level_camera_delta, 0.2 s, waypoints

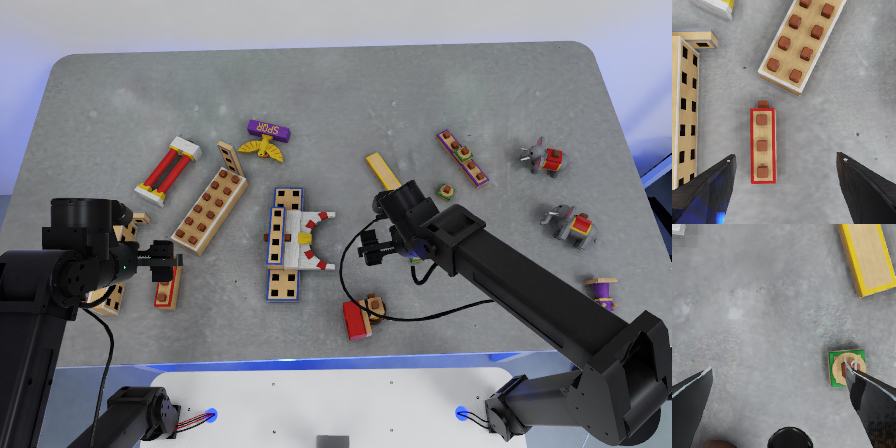R 109 751 296, -15 93 33, 97 7 23, 77. L -309 650 231, 0 91 42, 100 0 -1, 61. Camera 847, 0 91 41, 100 0 0

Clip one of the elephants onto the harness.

R522506496508496500499 L500500500500500500501
